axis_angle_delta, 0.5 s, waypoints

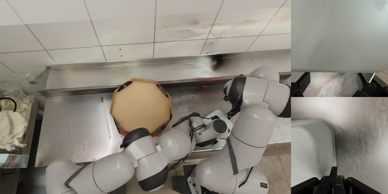R 356 -593 46, -30 18 -94, 41 -86 -30, 0. L 252 -403 48, 8 -12 -99, -88 -48 -1, 88. Camera 28 1 1213, 42 -3 -91, -8 -100 -1

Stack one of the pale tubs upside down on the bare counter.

right position: -1.2 2.7 -1.6; rotation: 0.91 0.40 0.12 3.7; gripper: 0.0
left position: 1.6 -2.9 -0.3; rotation: -0.90 -0.40 0.14 5.5
